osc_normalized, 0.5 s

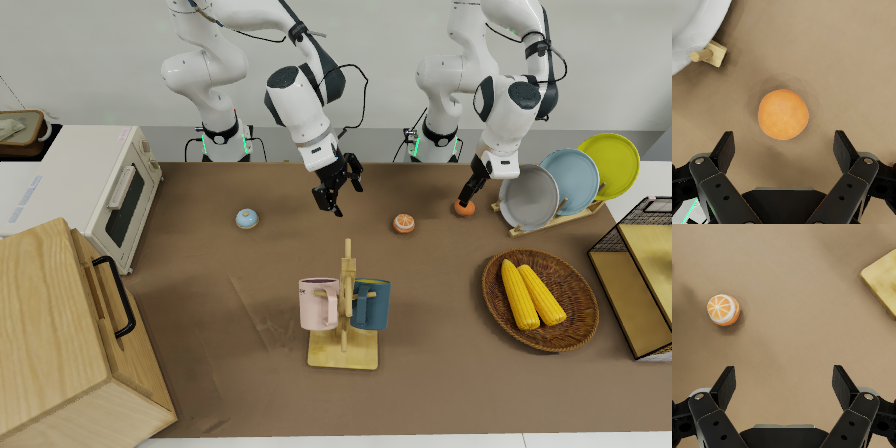R 477 35 154, 22 42 -88, 80 -60 -9, 87. L 386 382 73, -3 -1 -100, 74 -68 -1, 88. Camera 1072 -31 892, -59 3 -81, 2 100 2

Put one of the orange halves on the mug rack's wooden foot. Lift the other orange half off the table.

[-0.079, 0.335, -0.164, 0.070, -0.084, 0.176, -0.99, 0.001, -0.002, 0.005, -0.008, 0.005, 0.001, -1.00]
